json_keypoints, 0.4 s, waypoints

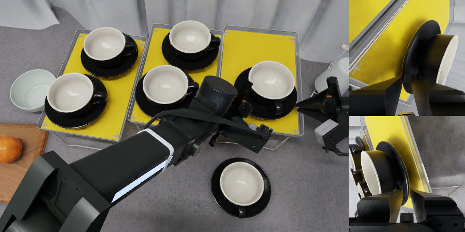R 442 -300 174, 38 70 -60, -40 -46 -79, 14. L 439 -169 170, 44 -67 -60, 44 -41 79, 13. Camera 149 -9 752, 43 1 -90, -2 -100 -2
{"right": {"points": [395.9, -384.7, 245.6, 448.7, -292.7, 187.0, 435.2, -308.2, 160.2]}, "left": {"points": [386.7, -88.6, 241.5, 446.9, -176.0, 183.1, 432.0, -162.2, 156.6]}}

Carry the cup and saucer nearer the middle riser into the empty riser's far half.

{"right": {"points": [355.0, -374.8, 263.9, 435.2, -291.4, 220.6, 398.5, -300.2, 175.5]}, "left": {"points": [366.8, -48.6, 258.4, 419.7, -139.8, 198.0, 402.4, -122.6, 168.8]}}
